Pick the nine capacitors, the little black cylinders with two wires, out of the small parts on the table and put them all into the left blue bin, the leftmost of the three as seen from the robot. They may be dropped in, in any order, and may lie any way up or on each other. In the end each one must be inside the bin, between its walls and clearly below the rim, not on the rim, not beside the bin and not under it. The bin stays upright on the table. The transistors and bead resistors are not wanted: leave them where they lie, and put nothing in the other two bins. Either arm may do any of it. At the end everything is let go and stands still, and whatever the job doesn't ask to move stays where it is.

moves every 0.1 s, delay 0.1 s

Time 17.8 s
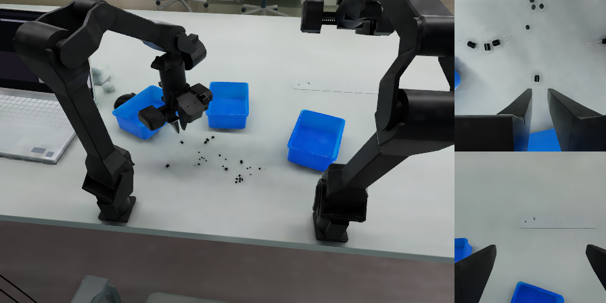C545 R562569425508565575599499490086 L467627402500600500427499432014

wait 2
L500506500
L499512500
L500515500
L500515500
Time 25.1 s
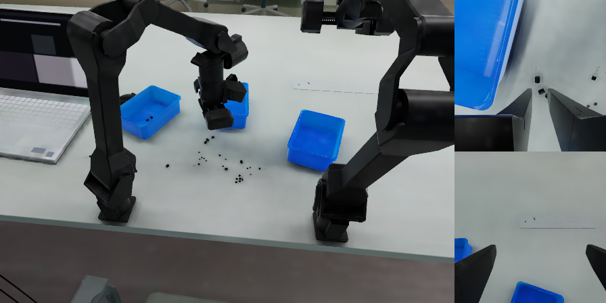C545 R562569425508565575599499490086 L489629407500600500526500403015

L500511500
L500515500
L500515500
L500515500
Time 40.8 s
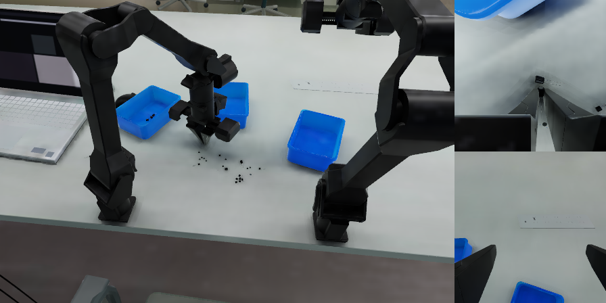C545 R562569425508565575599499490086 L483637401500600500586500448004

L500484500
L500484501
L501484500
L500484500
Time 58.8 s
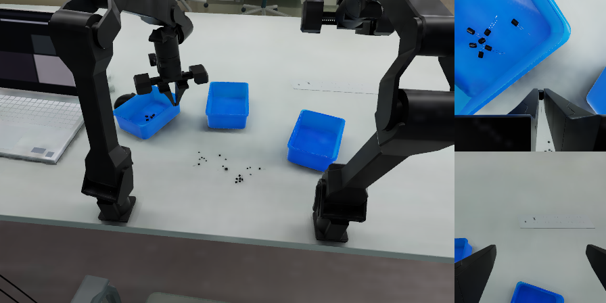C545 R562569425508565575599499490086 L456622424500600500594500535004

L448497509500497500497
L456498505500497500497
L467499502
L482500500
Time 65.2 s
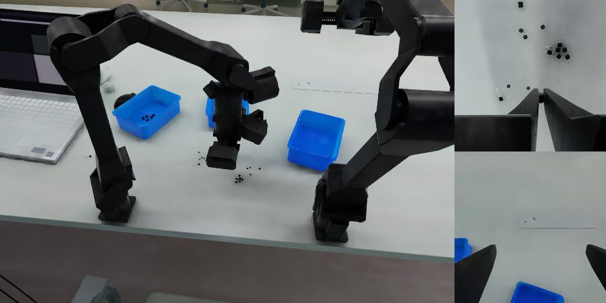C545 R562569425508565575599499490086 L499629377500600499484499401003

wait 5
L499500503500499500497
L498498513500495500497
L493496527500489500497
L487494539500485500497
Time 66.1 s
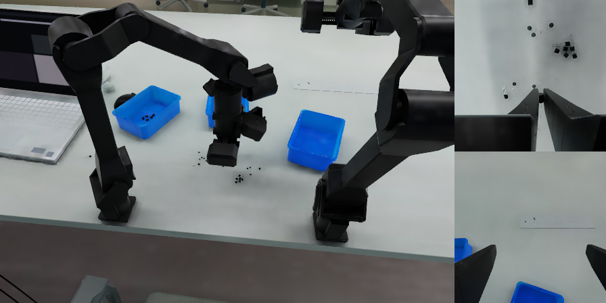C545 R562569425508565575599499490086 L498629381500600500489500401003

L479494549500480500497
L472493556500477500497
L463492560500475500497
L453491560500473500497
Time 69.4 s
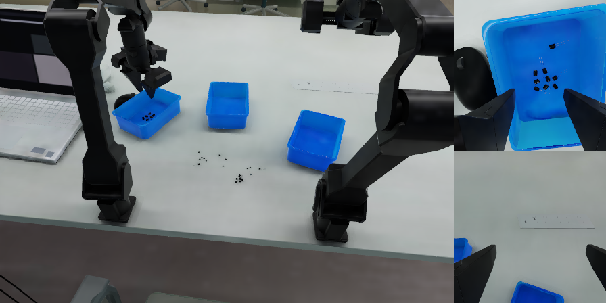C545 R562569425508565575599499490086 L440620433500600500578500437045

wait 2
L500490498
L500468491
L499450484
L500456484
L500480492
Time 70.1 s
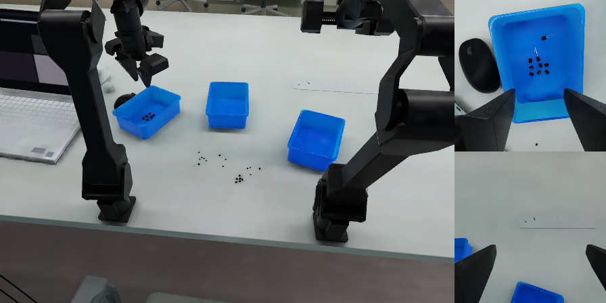C545 R562569425508565575599499490086 L440607429500600500578500437045

L500496498
hold
hold
hold
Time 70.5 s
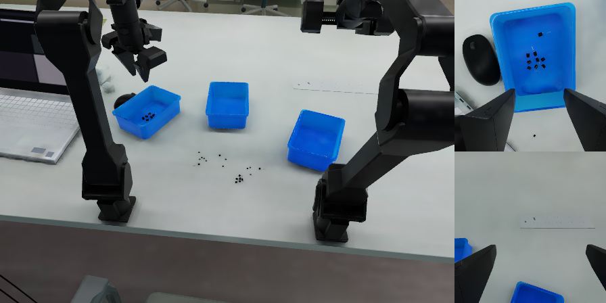C545 R562569425508565575599499490086 L440604428500600500578500437045

hold
hold
hold
hold
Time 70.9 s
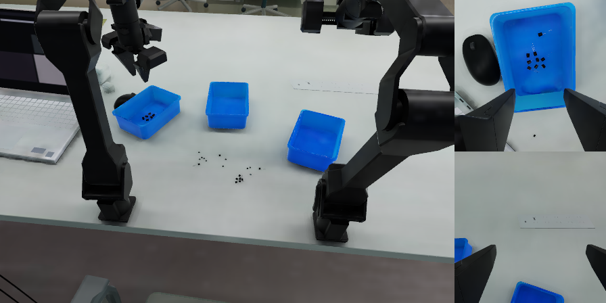C545 R562569425508565575599499490086 L440604428500600500578500437045

hold
hold
hold
hold
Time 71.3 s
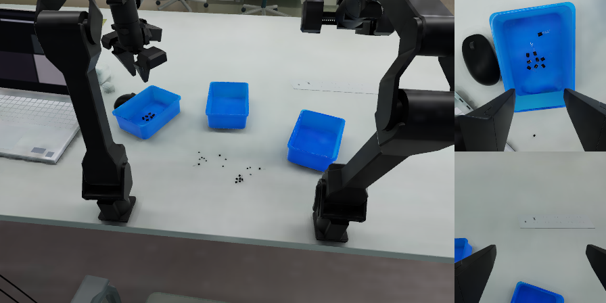C545 R562569425508565575599499490086 L440604427500600500578500437045

hold
hold
hold
hold
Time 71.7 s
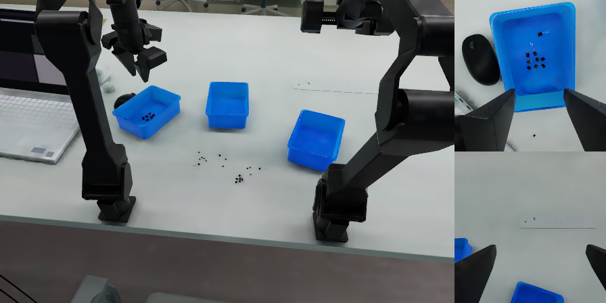C545 R562569425508565575599499490086 L440604427500600500578500437045

done
